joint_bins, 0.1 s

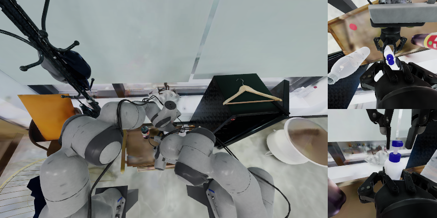R joints 55 54 0 -119 -109 107 -8, 477 -45 739, 94 -24 -25, -25 -97 0, 50. L joints -14 36 -27 -114 25 145 -42, 463 -44 828, 0 -2 -100, 27 96 -1, 40. Camera 98 48 1737, 51 -7 -86, -7 -100 4

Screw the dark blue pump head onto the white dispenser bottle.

128 128 128 128 128 128 128 35 128 128 128 128 128 128 128 162
